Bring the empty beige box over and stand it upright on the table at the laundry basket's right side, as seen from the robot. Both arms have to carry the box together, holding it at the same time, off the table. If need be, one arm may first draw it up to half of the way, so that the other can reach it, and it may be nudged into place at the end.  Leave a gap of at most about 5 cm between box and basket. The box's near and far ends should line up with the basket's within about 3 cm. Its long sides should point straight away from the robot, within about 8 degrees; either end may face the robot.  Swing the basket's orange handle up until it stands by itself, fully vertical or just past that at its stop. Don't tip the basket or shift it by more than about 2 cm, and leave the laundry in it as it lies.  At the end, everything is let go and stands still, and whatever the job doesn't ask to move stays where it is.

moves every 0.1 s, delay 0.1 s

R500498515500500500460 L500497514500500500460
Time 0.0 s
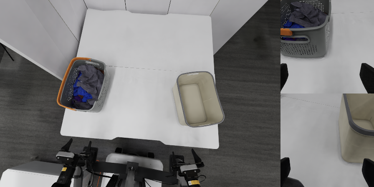C575 R557702222492550586599492514100 L415700233508546588599504488100

R499495529500500500460 L501494528500500500460
R499493541500500500468 L501492540500500500468
R499491546501500500487 L501491545501500500487
R499492544501500500495 L502491542
R500492544 L503491542
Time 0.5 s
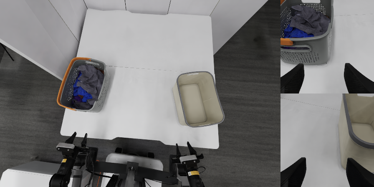C575 R556700233492551585599492514054 L414697244507547588599505489054

R500492544 L503491544
R500491546 L503489546
R500491534 L502489534
R501491533 L506488535
R503492533 L507490538
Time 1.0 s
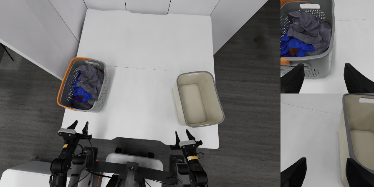C575 R556699249491552585599494515054 L415696260508549587599504488054

R504493537 L509490544
R509493537 L518491542501500499500
R513493537501501501500 L527493537
R516494536 L532494533500500499500
R520495532500501501500 L536496527500500499500
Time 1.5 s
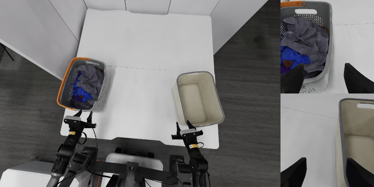C575 R558698262491553584599493514054 L421695275508550586599505488054

R525496529499501500500 L541497521499500498500
R528497526 L542500516498499498500
R529499522498500501500 L542502514497499499500
R529501520497500502500 L542503513497499499500
R529502519496499502500 L542503513496499499500
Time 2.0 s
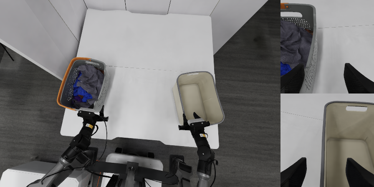C575 R570698274493555583599494512054 L438696283510553584599504486054

R529502518496499502500 L542502513496499499500
R529502518497499502500 L543503512496499500500
R529502517497499502500 L543504512497499500500
R529502517497500502500 L542504511497499500500
R529502518497500502500 L542503512497499500500
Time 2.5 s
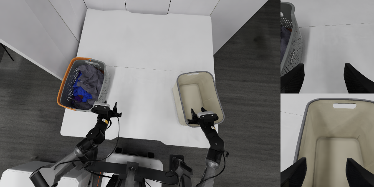C575 R582700281493559580599497512054 L456698288511557581599502486054

R529502518496500502500 L542503512497500500500
R530502518496499502500 L543504511496500500500
R530502517496499502500 L543505510496499499500
R530504515496500501500 L543506509495499499500
R530505515496499501500 L543506509495500500500
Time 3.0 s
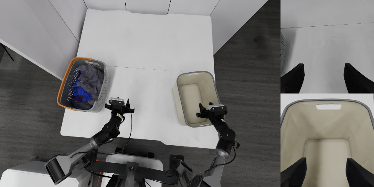C575 R596700289493562578600499510054 L474699294511560579599502485054

R530505515495500501500 L543506509495500500500
R531504515495500502500 L543506509496500500500
R531505515495500502500 L544506509496500500500
R531505515495500502500 L544506508495500500500
R530505515495500502500 L543506508495500501500
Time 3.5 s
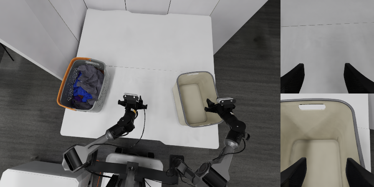C575 R608702297493566575600500509054 L492701299512564576599500485054

R528505513496500502500 L541506507495501501500
R524504510496500502500 L537506506496501501500
R520504508496500502500 L531506504496501501500
R516503506497500501500 L526505502497500500500
R512503503 L517503500
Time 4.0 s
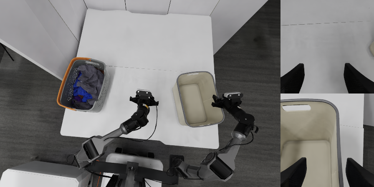C575 R618703302491569572600503509054 L507703303512568573599499485054

R510503502498500501500 L514502499498500500500
R509503502 L513502499
R509502502 L513502499498501501500
R508502501497500501500 L512502499
R507502500 L511502499
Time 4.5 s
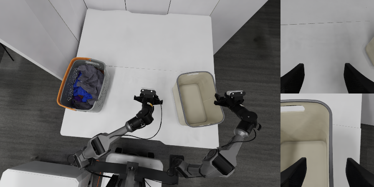C575 R622704305491569572600503509054 L512704305512569572599499485054

R507502500 L511502498498501500500
R507503500 L511502498
R506503500 L509502497
R504502499 L505502496
R502502498 L503501496
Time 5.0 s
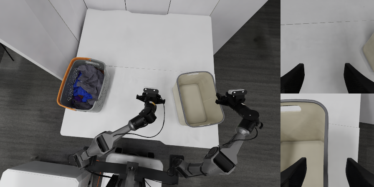C575 R624704306491570571600504509054 L516705306512569571599499484054

R502501498 L503501496
R502501498 L503500496
R502501497 L503501496
R501501498 L502500497
R501501498 L501500498
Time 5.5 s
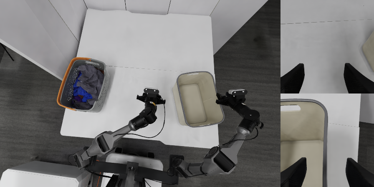C575 R625704305491571570599504509054 L516705305512570570599499484054

hold
hold
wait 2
R498511506
R497521511
R497520511
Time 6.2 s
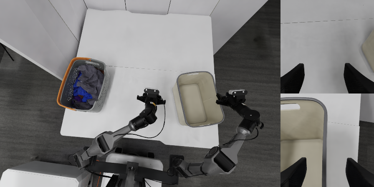C575 R625705305491571570600505509054 L516705305512570570599499484054

R495521512
R494518513
R494517513
R495515512
R496512510
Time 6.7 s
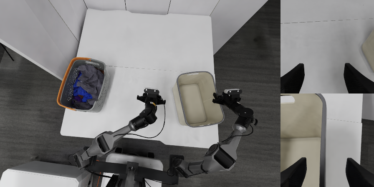C575 R624714308491572569600505509054 L516705305512570570599499484054

R496510509
R496509508
R496509508
R496509508
R496509508
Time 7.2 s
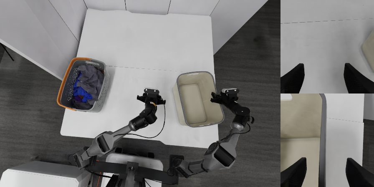C575 R624717310491572569600504509054 L516705305512570570599499484054

R496507506
R496504505
R497502504
R497501504
R497501504
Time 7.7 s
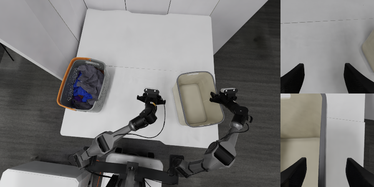C575 R623719311491572569600505509054 L516705305512570570599499484054

R497501504
R497501503
R498501502
hold
hold
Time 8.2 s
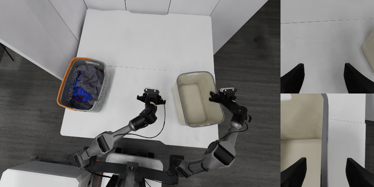C575 R623719312491571570600505509054 L516705305512570570599499484054

hold
hold
R500500500500499501460
R500500500500499501460
R500499500500500500460
R499498500500499500479
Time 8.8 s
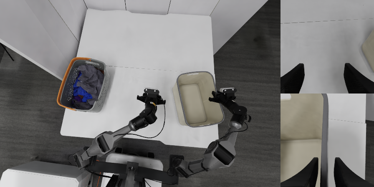C575 R623720312490571570599505509013 L516705305512570570599499484054

R500497500500500500495
R501497499500500500495
R500497500500500500495
R488497498500502500495
R476497496500505500495
R464498493500508500495
R456498493500509500495
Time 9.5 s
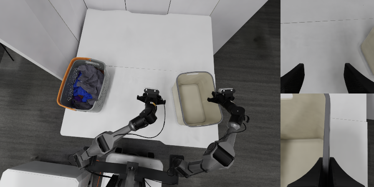C575 R619720311492571570600505506005 L516705305512570570599499484054

R464497495500507500495
R465497494500508499495
R464497493501510499495
R470497494501509499495
R467497494501508499495
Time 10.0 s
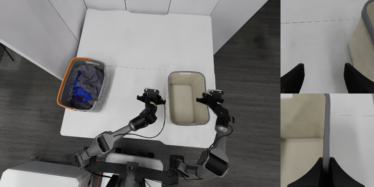C575 R603720309500572569600505495005 L516705305512570570599499484054

R465496493501509499495
R471496494501509499495
R472496495501508499495
R476496495501507499495
R477496495502506499495
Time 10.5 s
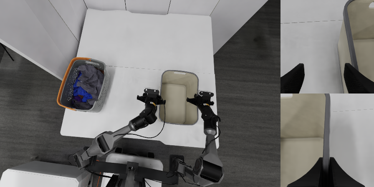C575 R590720307507573568599505485005 L516705305512570570599499484054

R480496496502505499495
R487496497502503498495
R489496498502503498495
R491496499502502498495
R490496499502502498495
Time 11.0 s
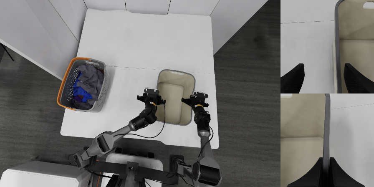C575 R584720305512573567597505478005 L516705305512570570599499484054

R490496499
R490496499502501498495
R490497499
R491496499
R494497500
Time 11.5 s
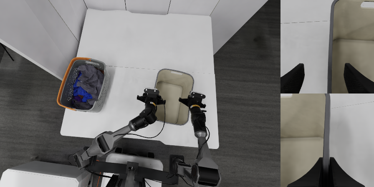C575 R580720305515573567596505474005 L516705305512570570599499484054

R496496500
R497496500
R498496500
R497496500
R498497500
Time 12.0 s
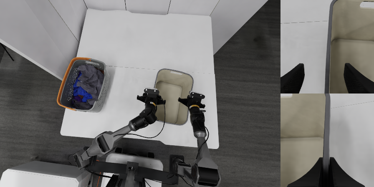C575 R580720305515573567596505473005 L516705305512570570599499484054

R498497500
R499497501
R499497502
R499497502
R500497502
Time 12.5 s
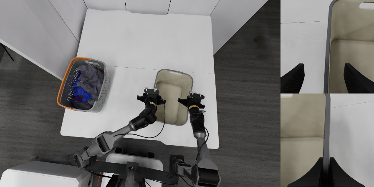C575 R579720304515573567596504474005 L516705305512570570599499484054

R500498502
R501498502
R501498502
R501498501
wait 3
L502511504
L504520508499501500500
L504519508
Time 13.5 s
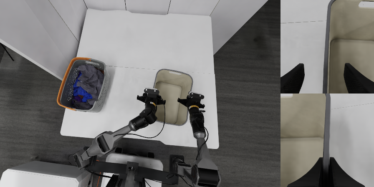C575 R579719305515572567597504475005 L517706305512570570599499483054

L504522510
L503521511500501500500
L503520511
L502517509
L502515508
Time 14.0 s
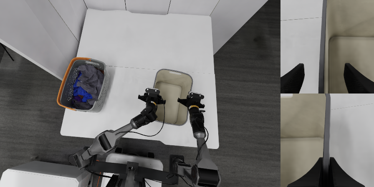C575 R579719305514572568597504475005 L518714307513571569598500481054

L501512508500501499500
L501511508
L501511508
L501511507
L501511507
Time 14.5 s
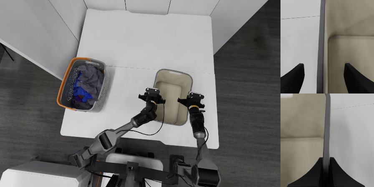C575 R579719305514572568597504475005 L519717308514571569598499480054

L500508506
L500505505
L500503504
L500503504
L500503504
L500503504
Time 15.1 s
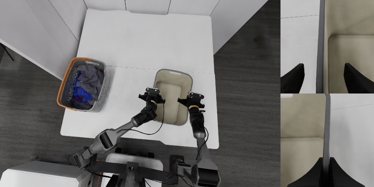C575 R579719305514572568597504475005 L519719309514571569598500480054

L499502503
L499502502
hold
hold
hold
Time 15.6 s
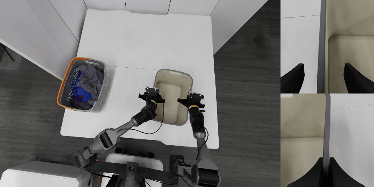C575 R579719305514572568597504475005 L519720310515571569598499480054

hold
L500499500501500500460
L500499500501500500460
L500499500501500500460
L500498501500500500479
L500497500500501500495
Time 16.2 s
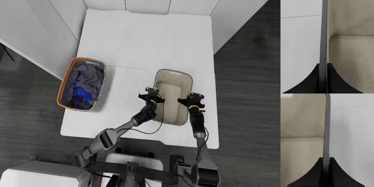C575 R579719305515572568597504475005 L518721310514571569598499481006

L500497500501502501495
L500498500500502501495
R499493500 L500490500
R499485500 L499482500
R495477502 L496475501
R491473502 L491470502
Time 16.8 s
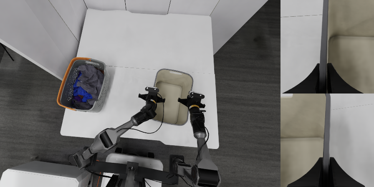C575 R579717305515573567597503475005 L519719310515572568598497481005

R492481501 L491477501
R494489500 L493484500
R496495500 L495490499
R497497500 L496493499
R497497500 L496493499
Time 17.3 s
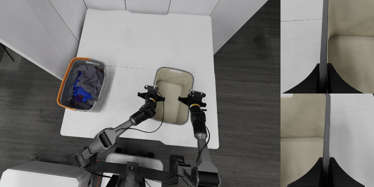C575 R578712305515572567597503475005 L518714311516572568598497481005

R497497500 L496493499
R497497500 L497493499
R498497500 L498494499
R499498500 L499496499
hold
hold
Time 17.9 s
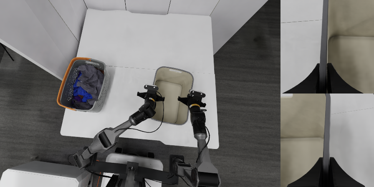C575 R577711305515572567597504475005 L517713311515572568598498481005

hold
R486500505 L486500502501499500495
R471500509 L471499505
R473500509 L472500506
R471502511500499500495 L470502507501499500495
R468504511 L468504506
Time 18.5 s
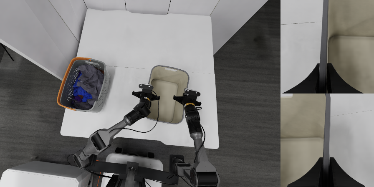C575 R569710307514572568597505476005 L508711312513571569598499482005

R463505512499499499495 L462506507500498499495
R474505509 L473505506
R474505509 L473504506
R471505509499500499495 L470505506500499499495
R464506511498500499495 L463506507
